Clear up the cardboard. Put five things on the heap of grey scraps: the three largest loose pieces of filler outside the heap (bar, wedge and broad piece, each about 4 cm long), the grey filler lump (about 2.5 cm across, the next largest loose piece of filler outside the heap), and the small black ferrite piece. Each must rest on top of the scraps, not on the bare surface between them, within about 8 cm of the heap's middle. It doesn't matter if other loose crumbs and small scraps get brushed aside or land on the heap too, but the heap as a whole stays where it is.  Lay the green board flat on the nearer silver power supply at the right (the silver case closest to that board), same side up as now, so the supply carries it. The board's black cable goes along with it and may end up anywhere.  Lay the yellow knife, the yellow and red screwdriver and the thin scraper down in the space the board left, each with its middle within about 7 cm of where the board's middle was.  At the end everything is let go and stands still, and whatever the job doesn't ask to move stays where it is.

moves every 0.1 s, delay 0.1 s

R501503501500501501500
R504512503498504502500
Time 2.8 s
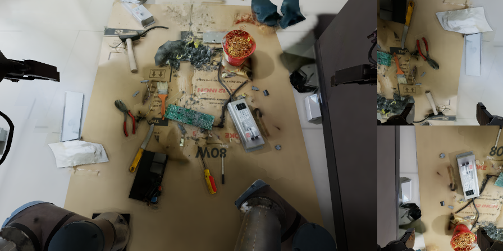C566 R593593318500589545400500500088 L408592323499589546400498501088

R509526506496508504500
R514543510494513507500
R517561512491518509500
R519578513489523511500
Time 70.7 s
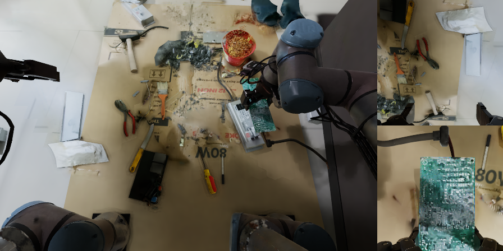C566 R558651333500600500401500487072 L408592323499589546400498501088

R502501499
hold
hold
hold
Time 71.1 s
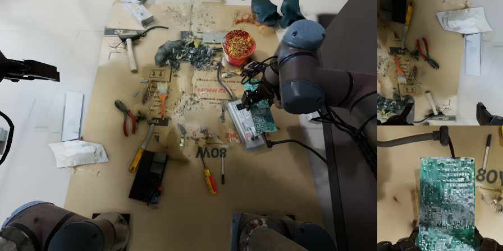C566 R559652333500600500401500488072 L408592323499589546400498501088

hold
R500505500
R500510500
R500515500
R500520500
R500523500
R500525500
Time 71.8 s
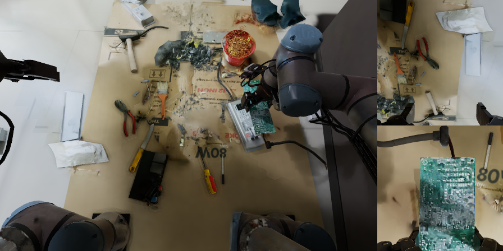C566 R559655333500600500401500488072 L408592323499589546400498501088

R499521500
R499521500
R499521500
R499523500
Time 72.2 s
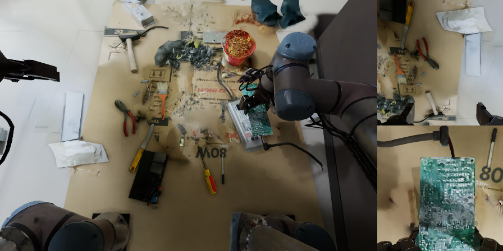C566 R559660333500600500401500488072 L408592323499589546400498501088

R500524500
R500521500
R500521500
R500522500
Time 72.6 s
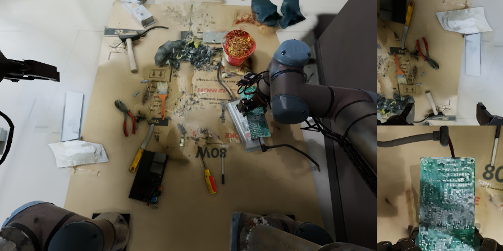C566 R559665333500600500401500488072 L408592323499589546400498501088

R499523500
R499524500
R499520500
R499520500
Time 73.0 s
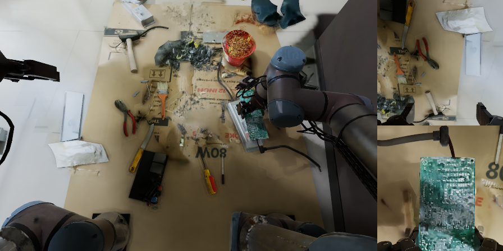C566 R559670333500600500401500488072 L408592323499589546400498501088

R499520500
R499522500
R500523499
R500524499
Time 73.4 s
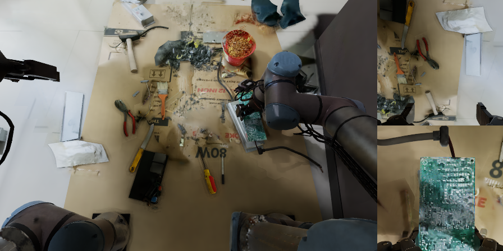C566 R559675333500600500401500488072 L408592323499589546400498501088

R500524499
R500522500
R500520500
R500516500
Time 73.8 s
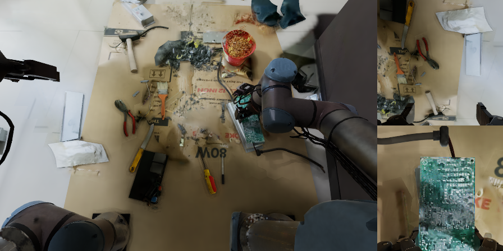C566 R559680333500600500401500488072 L408592323499589546400498501088

R500513500
R500509500
R500507500
R499504500500500500516
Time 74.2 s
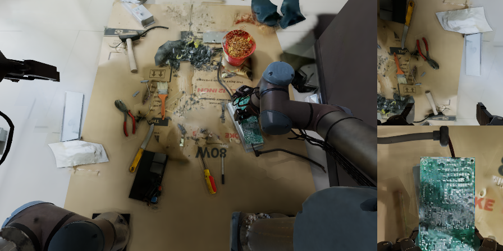C566 R559683333500600500401500488072 L408592323499589546400498501088

R499503499500500500516
R499502499500500500516
R499502499500500500516
R500501500500500500515
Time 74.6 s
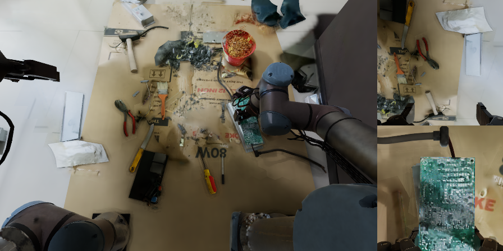C566 R559684333500600500401500488080 L408592323499589546400498501088

hold
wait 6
R500492500
R500485500
R499474499
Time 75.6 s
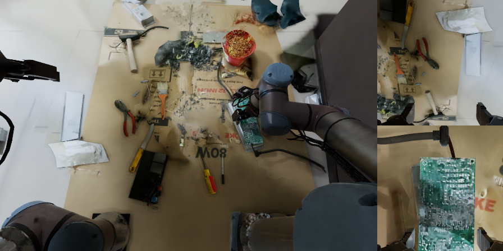C566 R559684332500600500401500488087 L408592323499589546400498501088

R499464499
R496459493500500500469
R493455487500500500469
R494465488500500500469
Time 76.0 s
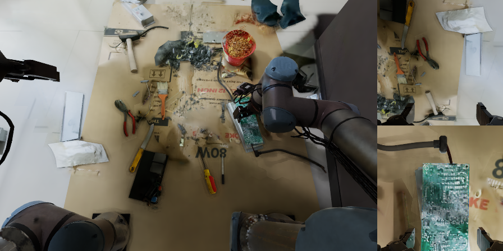C566 R559677332500600500401500488087 L408592323499589546400498501088

R495475491
R497485495500500500482
R499492498
R499495499
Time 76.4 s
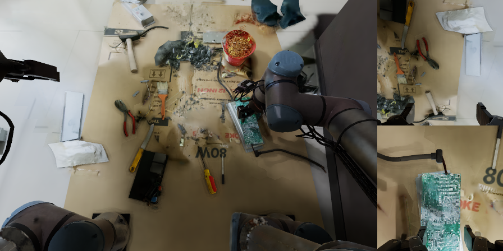C566 R558670329500600499401500488056 L408592323499589546400498501088

R500497500
hold
hold
hold
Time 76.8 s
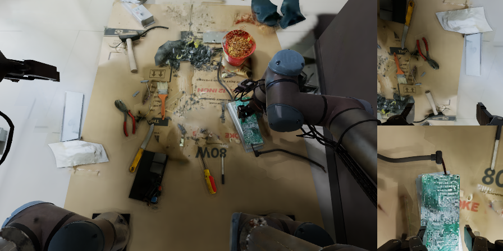C566 R557669329500600500401500488056 L408592323499589546400498501088

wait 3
R494502494
R480507476500502500500
R461515449500505500500
R444524419500508500500
R434533393500511500500
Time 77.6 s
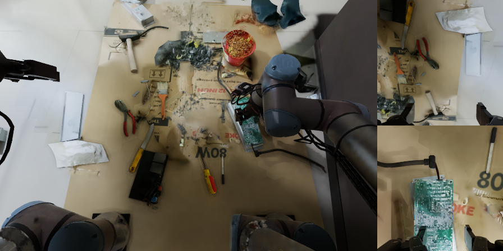C566 R553670324500600500401500490056 L408592323499589546400498501088

R447528410500509500500
R451533400500509500500
R459535398500509500500
R466536399500509500500
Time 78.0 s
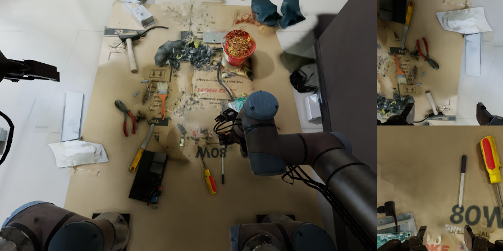C566 R538677302500600500400500498056 L408592323499589546400498501088

R475531414500508500500
R485523440500506500500
R492514463500503500500
R496508480
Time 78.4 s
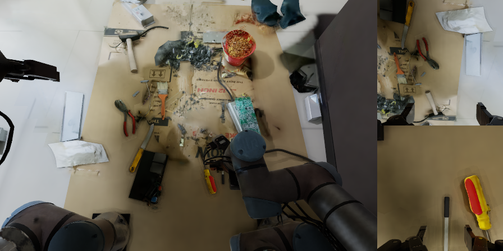C566 R531685281500600500400500505056 L408592323499589546400498501088

R498504490
R499502495
R500502497
hold
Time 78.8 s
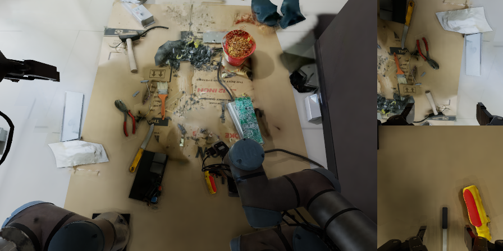C566 R530686278500600500400500505056 L408592323499589546400498501088

hold
hold
hold
hold
R499504501500500500482
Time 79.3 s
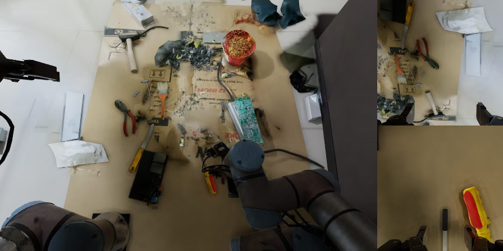C566 R530686277500600500400500505056 L408592323499589546400498501088

R499508501500500500482
R499512501500500500472
R499514501500500500472
R499513500500500500484
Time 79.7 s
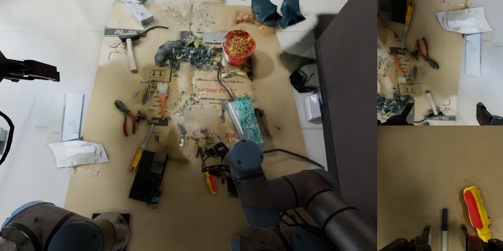C566 R530688277500600500400500505041 L408592323499589546400498501088

R499512500500500500490
R500510500
R500509500
R500508500
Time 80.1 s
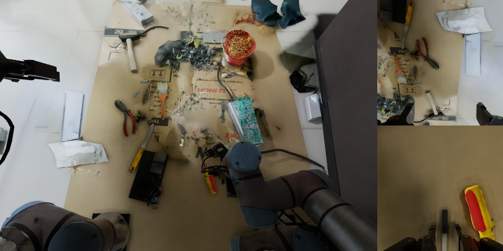C566 R530691278500600500400500505028 L408592323499589546400498501088

R500507500
R500506499
R500506499
R500505499
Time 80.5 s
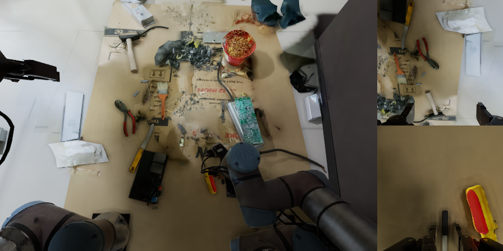C566 R530692278500600500400500505028 L408592323499589546400498501088

R500504500
R500503500500501500472
R500502500500501500472
R500501500500501500472
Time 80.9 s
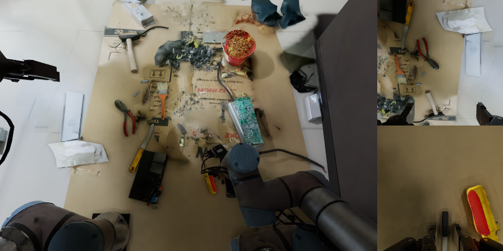C566 R530693278500600500400500505028 L408592323499589546400498501088

hold
R500500500500500500485
R500500500500500500492
R500500500500500500492
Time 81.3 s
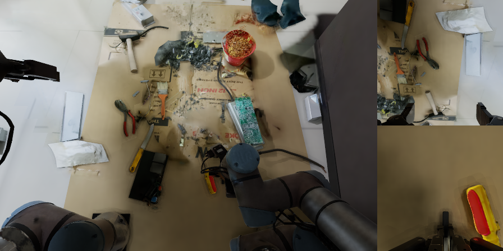C566 R530694278500600500400500506008 L408592323499589546400498501088

R500500500500500500492
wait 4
R500492500
R500485500
R500472500
R500462501
R500468500
R500476500
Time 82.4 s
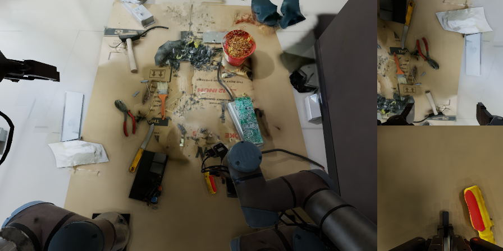C566 R530688277500600500400500506008 L408592323499589546400498501088

R500485500
R500492500
R500496501
R500498501
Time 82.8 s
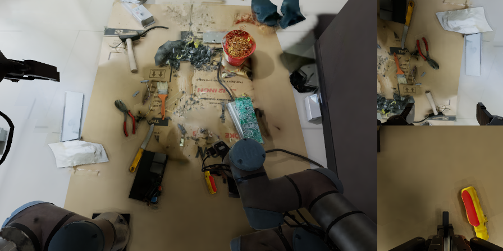C566 R530684277500600500400500506008 L408592323499589546400498501088

hold
hold
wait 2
R499500502500498500492
R497498508500495500492
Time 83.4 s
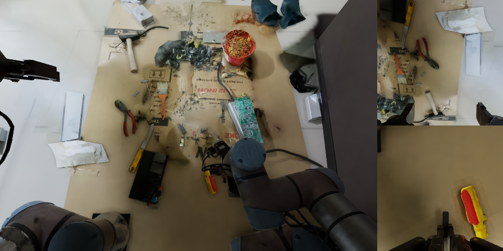C566 R530683278500600500400500506008 L408592323499589546400498501088

R494494518499490500492
R490489531500483500492
R486486544500476500492
R482484556500470500492
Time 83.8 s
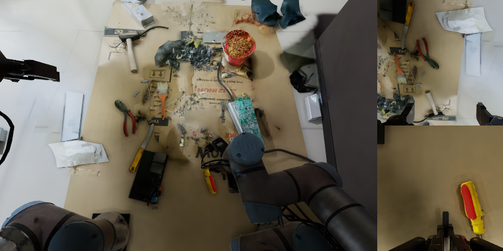C566 R529682281500600500400500498008 L408592323499589546400498501088

R479484567500464500492
R475486576500460500492
R472490584500456500492
R469494589500453500492
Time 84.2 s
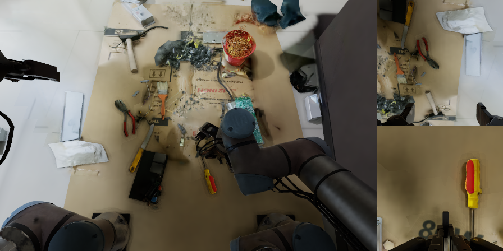C566 R525678297500600500404500471008 L408592323499589546400498501088

R467500592500452499492
R466506592500452499492
R466512590500452499492
R466517585500454500492
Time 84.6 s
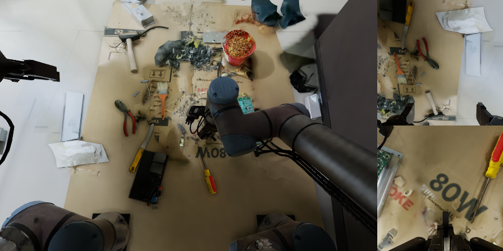C566 R518677319500600500423500436008 L408592323499589546400498501088

R468520579500457500492
R470522570500461500492
R474522560500466500492
R478520548500473500492
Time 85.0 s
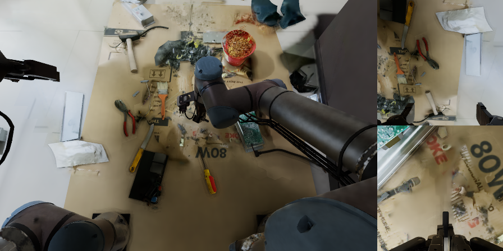C566 R510682338500600500451500413008 L408592323499589546400498501088

R484516535500480500492
R490510522500487500492
R494506512500493500492
R497503506500496500492
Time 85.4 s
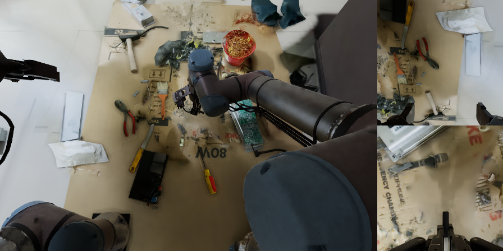C566 R506686348500600500468500405008 L408592323499589546400498501088

R498502502
hold
hold
hold
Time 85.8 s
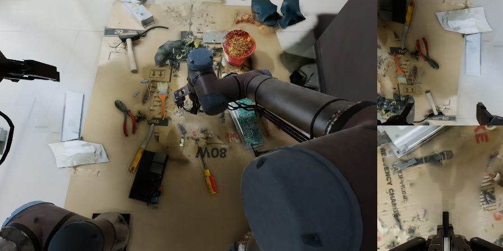C566 R506686349500600500470500405008 L408592323499589546400498501088

hold
R500503500
R500507500
R500510500
R500512500
R501514499
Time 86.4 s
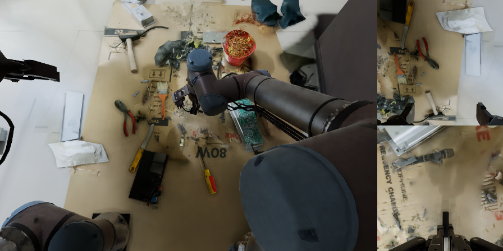C566 R505687349500600500471500404008 L408592323499589546400498501088

R501514499
R501513499
R501511499
R501509499
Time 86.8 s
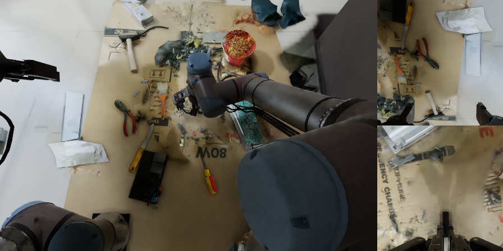C566 R505690349500600500471500404008 L408592323499589546400498501088

R501506499
R501504499500500500514
R501503499500500500510
R501502499500500500510
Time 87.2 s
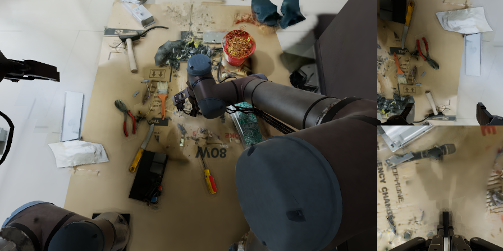C566 R505692349500600500471500404008 L408592323499589546400498501088

R501501499500500500510
hold
hold
hold
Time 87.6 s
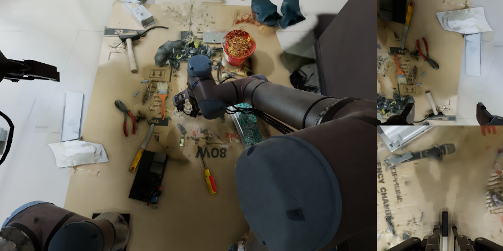C566 R506693349500600500471500404018 L408592323499589546400498501088

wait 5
R499492500
R499484500
R499472501500500500540
R499462501500500500540
R499468501500500500540
R500477500500500500540
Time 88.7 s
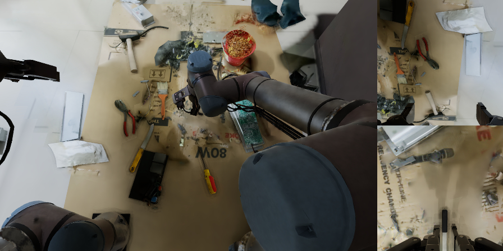C566 R506687349500600500471500404025 L408592323499589546400498501088

R500486500500500500540
R500493500500500500530
R500496500500500500517
R499498500500500500516
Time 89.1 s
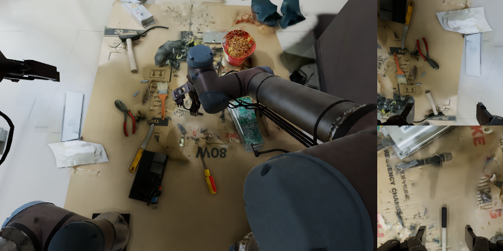C566 R506683349500600500471500404063 L408592323499589546400498501088

R499499500500500500506
hold
hold
hold
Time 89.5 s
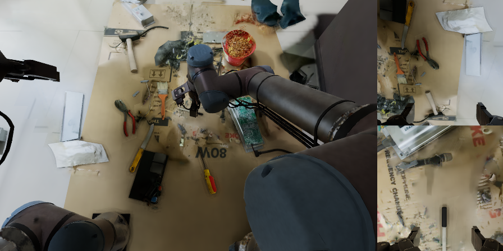C566 R506682349500600500471500404075 L408592323499589546400498501088

hold
R500500497500501500500
R500498489500504500500
R501495477500509500500
R502492462500514500500
R503489446500519500500
R505488432500524500500
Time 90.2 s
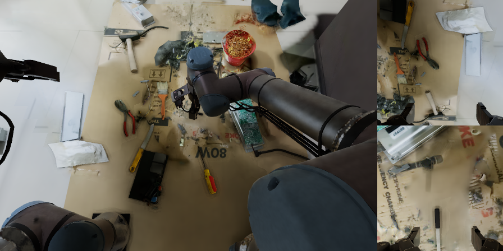C566 R506681344500600500465500406075 L408592323499589546400498501088

R507489419500528500500
R509491408500531500500
R512494400500534500500
R515499395500536500500
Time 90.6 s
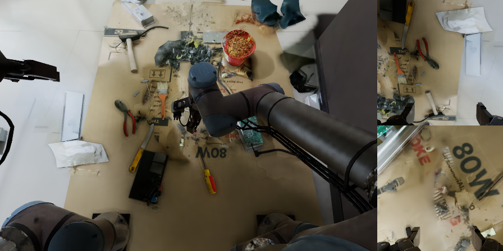C566 R507678326500600500445500417075 L408592323499589546400498501088

R518503393500537500500
R521508395500537500500
R523513399500535500500
R523516405500533500500
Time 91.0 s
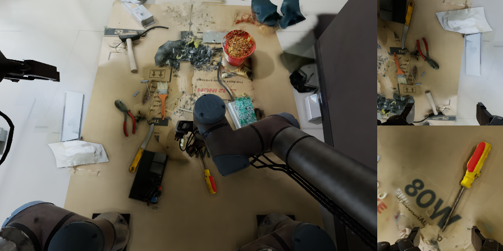C566 R510678301500600500422500437075 L408592323499589546400498501088

R522518414500530500500
R520519426500526500500
R517517440500522500500
R513514457500516500500
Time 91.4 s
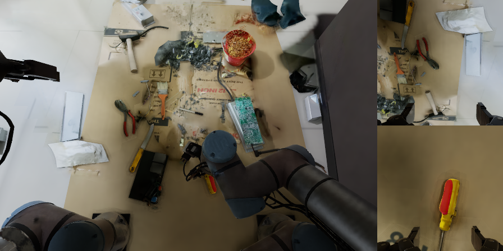C566 R515682280500600500409500459075 L408592323499589546400498501088

R509509472500510500500
R505506484500506500500
R503503491500503500500
R502502496
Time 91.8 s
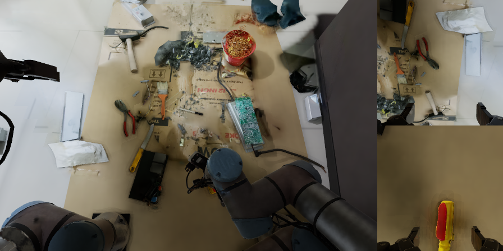C566 R517684271500600500405500469075 L408592323499589546400498501088

R501501498
hold
hold
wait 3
R499505499500502500482
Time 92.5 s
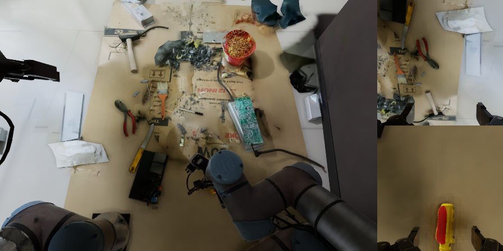C566 R517685271500600500405500470075 L408592323499589546400498501088

R499510497500504500482
R499514497499504500472
R499516497499503500472
R499515498499502500485
